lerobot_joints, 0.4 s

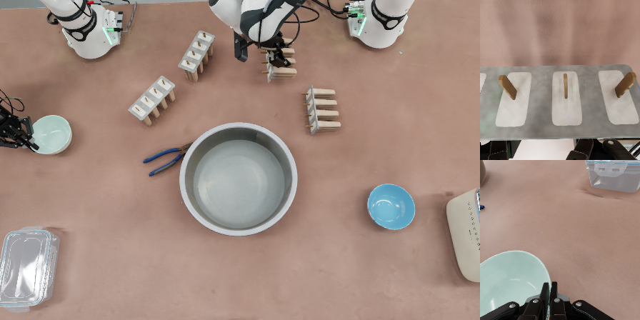R joints -9 19 -27 -144 83 124 -138, 427 -656 53, 50 54 -68, 58 -79 -21, 7. L joints -35 25 -41 -126 24 104 -4, 138 176 86, 0 60 -80, -100 -1 0, 61. Camera 830 29 1042, -32 -2 -95, 2 100 -3
{"right_j1.pos": -8.9, "right_j2.pos": 18.9, "right_j3.pos": -27.3, "right_j4.pos": -144.5, "right_j5.pos": 83.1, "right_j6.pos": 124.1, "right_j7.pos": -138.4, "right_grip.pos": 8, "left_j1.pos": -35.4, "left_j2.pos": 25.4, "left_j3.pos": -41.2, "left_j4.pos": -125.7, "left_j5.pos": 24.1, "left_j6.pos": 104.3, "left_j7.pos": -3.8, "left_grip.pos": 69}

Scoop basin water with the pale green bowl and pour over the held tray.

{"right_j1.pos": -10.4, "right_j2.pos": 21.7, "right_j3.pos": -26.5, "right_j4.pos": -142.0, "right_j5.pos": 83.6, "right_j6.pos": 122.1, "right_j7.pos": -139.4, "right_grip.pos": 0, "left_j1.pos": -35.5, "left_j2.pos": 26.3, "left_j3.pos": -41.2, "left_j4.pos": -125.0, "left_j5.pos": 24.0, "left_j6.pos": 104.3, "left_j7.pos": -3.5, "left_grip.pos": 24}
